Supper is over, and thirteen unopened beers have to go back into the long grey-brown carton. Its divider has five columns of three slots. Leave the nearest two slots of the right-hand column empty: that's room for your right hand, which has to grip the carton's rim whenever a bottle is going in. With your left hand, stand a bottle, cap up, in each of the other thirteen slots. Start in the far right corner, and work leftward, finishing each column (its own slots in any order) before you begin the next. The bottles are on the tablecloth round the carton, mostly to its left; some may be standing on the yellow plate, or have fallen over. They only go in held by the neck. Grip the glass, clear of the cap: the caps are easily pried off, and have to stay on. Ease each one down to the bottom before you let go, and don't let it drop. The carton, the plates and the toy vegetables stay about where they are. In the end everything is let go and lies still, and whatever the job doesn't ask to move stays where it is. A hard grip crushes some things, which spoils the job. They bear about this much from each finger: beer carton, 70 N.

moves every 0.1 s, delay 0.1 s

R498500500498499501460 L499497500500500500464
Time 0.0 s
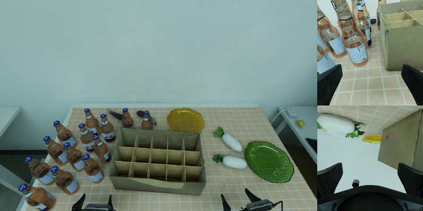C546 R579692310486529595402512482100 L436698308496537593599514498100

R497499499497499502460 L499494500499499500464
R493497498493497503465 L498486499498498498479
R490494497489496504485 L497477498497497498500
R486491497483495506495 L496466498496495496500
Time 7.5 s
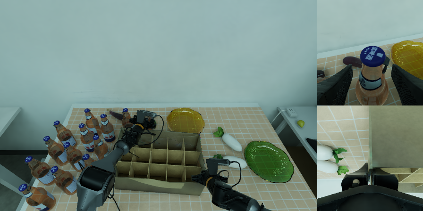C546 R553693332503577563400500505004 L485685408525541588596502471057

L498508502498499500460
L498508501498499500460
L498508501498500500461
L498508501498500500461
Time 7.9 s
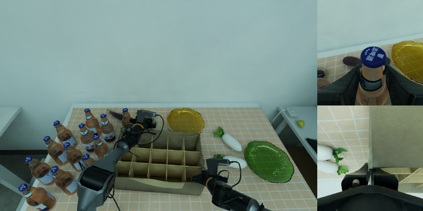C546 R553693332503577563400500505004 L485685408525541588596502472040

L499484504505500497490
L501459508513500495490
L501461507513500495490
L501465506511500496490
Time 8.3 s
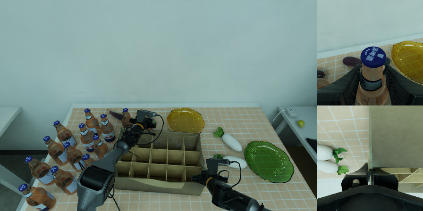C546 R553693332503577563400500505004 L485685409526541588596501471040

L501465506511500496490
L501465505511500496490
L501465505511500496490
L501465505510500496490
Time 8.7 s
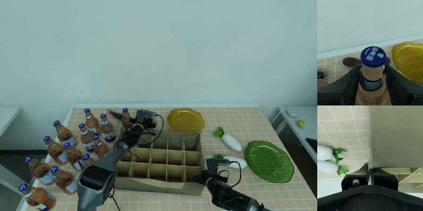C546 R553693332503577563400500505004 L484685409526540588596501472040

L505451502507500497490
L510437499503501499490
L518418498502503500490
L525399497505504499490
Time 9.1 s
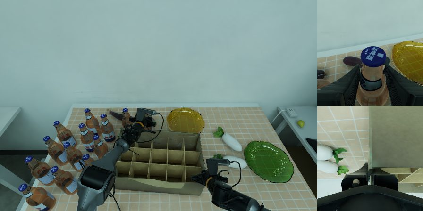C546 R553693332503577563400500505004 L484683410524545586596501472040

L537385493508507497490
L545380488510509496490
L552394480510511497490
L555412472508512497490
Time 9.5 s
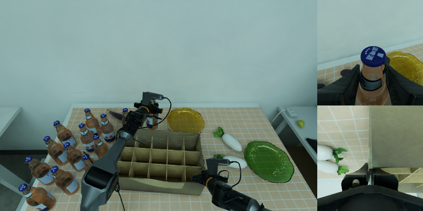C546 R553693332503577563400500505004 L495658411529545585594501467040

L562435460506514498490
L567450451505515498490
L569461442504517498490
L568464438505517497490
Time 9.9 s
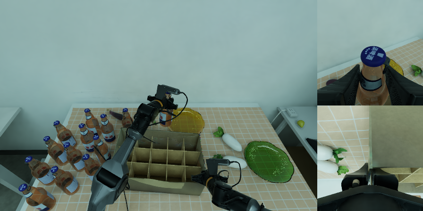C546 R553693332503577563400500505004 L515645402541545580589501454040

L564464435506517497490
L559463432506517496490
L550472437504515495490
L543479445504513496490
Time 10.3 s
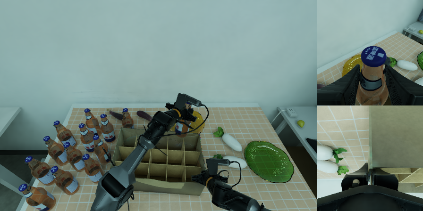C546 R553693332503577563400500505004 L536645383553547570579502439040

L526482463505509495490
L514487476504505495490
L505480485505503495490
L499468492507501494490
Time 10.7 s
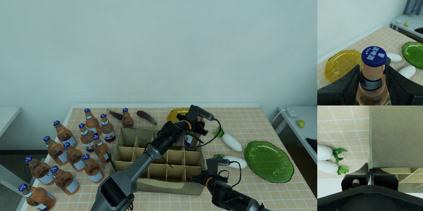C546 R553693332503577563400500505004 L546651372559550563573501431040

L497466493506501494490
L497466493506501494490
L498466493506501494490
L497466494506501494490
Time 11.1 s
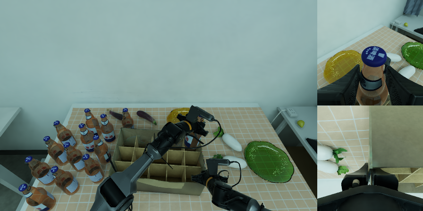C546 R553693332503577563400500505004 L546651372559550563573501431040

L498469494506501495490
L499474496505501496490
L500483498504501497490
L501492500
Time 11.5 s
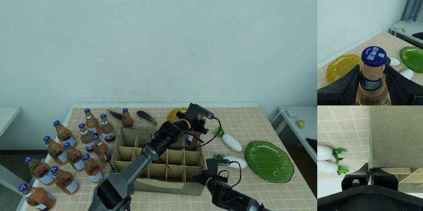C546 R553693332503577563400500505004 L546644371561545565572501431040

hold
L501502500
L501502500
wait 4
L500501499501500499490
L500501497502500498490
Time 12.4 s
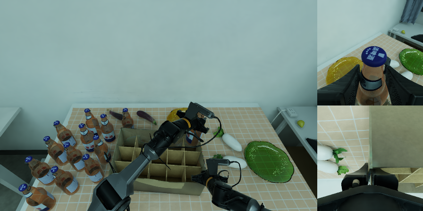C546 R553693332503577563400500505004 L546642371562543566572501431040

L500502497
L500502497
L500504497
L501506497
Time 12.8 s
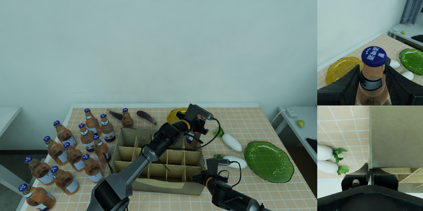C546 R553693332503577563400500505004 L546644371563542566572501431040

L501509497
L501512498
L501513497
L501513497
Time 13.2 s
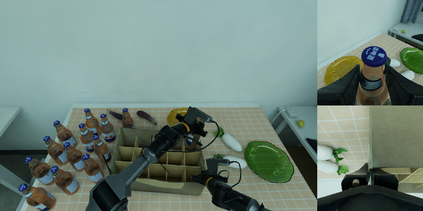C546 R553693332503577563400500505004 L546648371563542566572502431040

L501517498
L501520498
L501513497
L501505497
